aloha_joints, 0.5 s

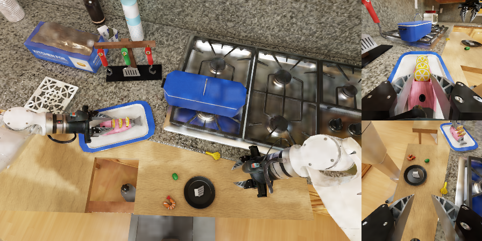R joints 45 -3 -37 -111 36 17 86, 303 -232 121, -5 53 -85, 99 11 0, 42. L joints -10 -27 40 -66 -77 -17 -64, 492 236 44, 24 -83 -50, -96 -27 0, 37. Camera 174 -56 849, 40 2 -92, 5 -100 0
[-0.171, -0.465, 0.697, -1.155, -1.343, -0.301, -1.126, 0.43, 0.788, -0.046, -0.643, -1.931, 0.632, 0.290, 1.498, 0.48]

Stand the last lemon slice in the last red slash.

[-0.146, -0.475, 0.700, -1.127, -1.355, -0.326, -1.137, 0.30, 0.788, -0.046, -0.643, -1.931, 0.632, 0.290, 1.498, 0.49]
